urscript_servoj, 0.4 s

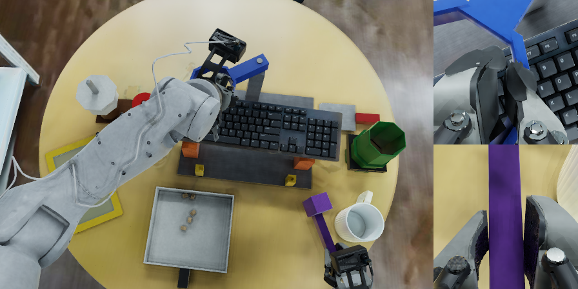R joints -116 -14 59 -123 -38 24 -8, 284 -245 59, 75 34 -57, 41 -91 0, 22. L joints 31 -72 -37 -82 46 24 -64, 589 58 208, 60 -22 -77, -35 -94 -1, 0. Camera 221 22 918, 31 5 -95, 16 -99 0
servoj([-2.0231, -0.2491, 1.0291, -2.1403, -0.6674, 0.4276, -0.1420]) # right
rq_move(209) # right
servoj([0.5352, -1.2532, -0.6516, -1.4333, 0.7986, 0.4240, -1.1145]) # left
rq_move(255) # left

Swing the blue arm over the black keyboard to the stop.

rq_move(255) # right
servoj([0.5336, -1.3286, -0.6032, -1.4291, 0.8098, 0.4272, -1.1310]) # left
